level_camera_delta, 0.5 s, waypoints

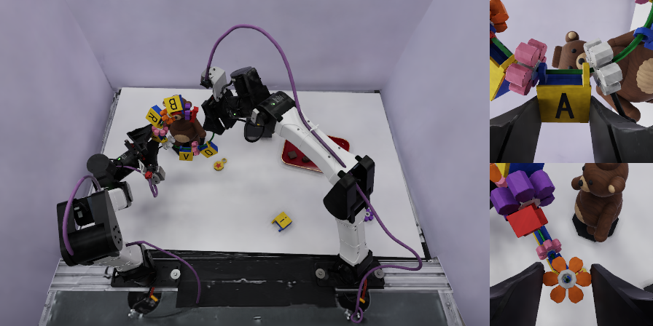R -97 668 545, -80 49 34, 44 8 90, 44. L -272 727 540, 74 -7 67, 19 97 -11, 43. Camera 949, 0 86 52, 100 0 0

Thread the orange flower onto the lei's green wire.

R505500501499500498489 L500500500500500500457
